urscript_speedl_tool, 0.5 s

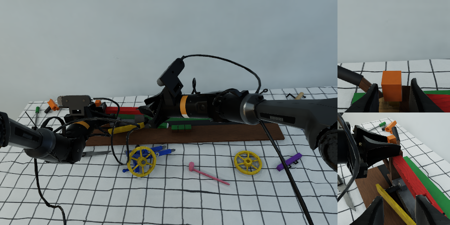R -86 395 434, -84 35 42, 44 0 90, 26. L -244 446 496, 6 27 96, 100 -3 -6, 24. Camera 550, -4 70 72, 100 5 0

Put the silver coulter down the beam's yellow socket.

speedl(in_tool([0.000, 0.000, 0.000, 0.00, 0.00, 0.00]), a=5) # right
rq_move(187) # right
speedl(in_tool([-0.002, -0.001, -0.047, 0.00, -0.01, 0.00]), a=5) # left
rq_move(191) # left
